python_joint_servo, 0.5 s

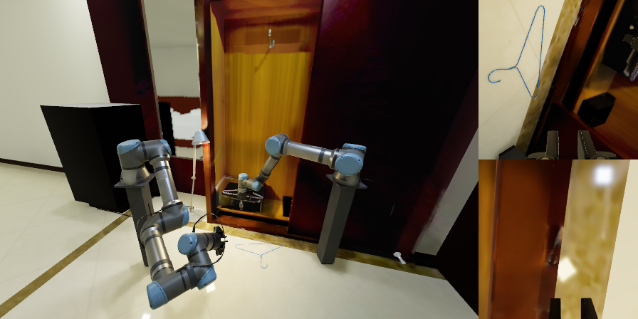R joints -218 -2 68 -158 -89 149, 318 -13 237, -1 1 -100, -99 13 1, 17. L joints -57 50 -56 124 43 293, -234 100 444, 67 -42 -61, 71 15 69, 18. Camera -946 57 1168, 93 -3 -35, -3 -100 2
right.servo_j([-3.805, -0.042, 1.194, -2.753, -1.556, 2.609])
right.gripper.move(0.017)
left.servo_j([-0.997, 0.869, -0.984, 2.162, 0.759, 5.118])
left.gripper.move(0.018)

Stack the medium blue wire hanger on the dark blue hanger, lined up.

right.servo_j([-3.701, 0.191, 1.412, -3.200, -1.571, 2.569])
right.gripper.move(0.018)
left.gripper.move(0.017)
